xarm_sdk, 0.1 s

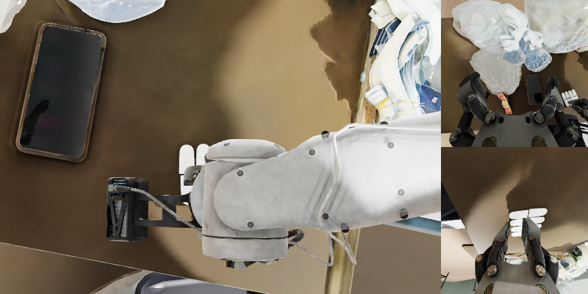R 258 70 14, 14 0 -99, 99 -1 14, 24. L 455 342 250, 77 -22 -59, -27 -96 1, 120. Camera 157 214 880, 18 -18 -97, -3 -98 18
right.set_servo_cartesian([258.1, 70.4, 13.6, 172.1, 0.0, 89.5])
right.set_gripper_position(169)
left.set_servo_cartesian([455.2, 342.0, 250.1, 178.9, -53.7, -14.7])
left.set_gripper_position(850)

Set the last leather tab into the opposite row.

right.set_servo_cartesian([261.2, 70.4, 13.6, 172.1, 0.0, 89.4])
right.set_gripper_position(174)
